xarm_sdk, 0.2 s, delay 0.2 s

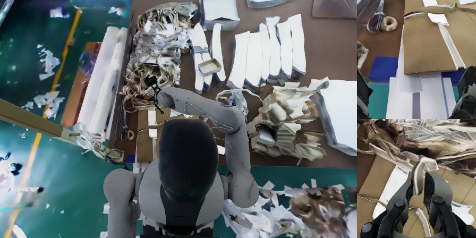R 511 162 186, 44 37 -82, 56 -82 -7, 15. L 99 264 71, 99 0 -17, 0 -100 1, 121. Camera 22 9 1166, 33 2 -94, 3 -100 -1
right.set_servo_cartesian([510.8, 161.5, 185.7, -175.3, -34.9, 31.6])
right.set_gripper_position(104)
left.set_servo_cartesian([99.0, 264.3, 71.0, 178.0, -80.3, 2.2])
left.set_gripper_position(850)

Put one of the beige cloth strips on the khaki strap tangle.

right.set_servo_cartesian([573.3, 148.2, 184.0, -177.6, -40.1, 32.2])
right.set_gripper_position(0)
left.set_servo_cartesian([99.0, 264.4, 71.0, 177.9, -80.3, 2.3])
